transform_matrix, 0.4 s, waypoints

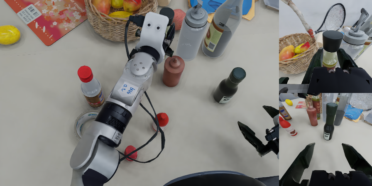R 245 -221 81, 83 35 -43, 39 -92 0, 69. L 483 -51 140, 86 -47 -20, -48 -88 1, 31. Camera 99 58 668, 37 -4 -93, -12 -99 0
right matrix: 0.398 0.388 0.831 0.245 0.166 -0.922 0.350 -0.221 0.902 -0.002 -0.432 0.081; gripper: 0.069
left matrix: 0.183 -0.481 0.858 0.483 -0.092 -0.877 -0.472 -0.051 0.979 0.007 -0.205 0.140; gripper: 0.031

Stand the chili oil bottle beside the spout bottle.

right matrix: 0.399 0.387 0.831 0.245 0.166 -0.922 0.349 -0.221 0.902 -0.002 -0.432 0.082; gripper: 0.070
left matrix: 0.186 -0.480 0.857 0.482 -0.093 -0.877 -0.471 -0.051 0.978 0.008 -0.207 0.138; gripper: 0.049
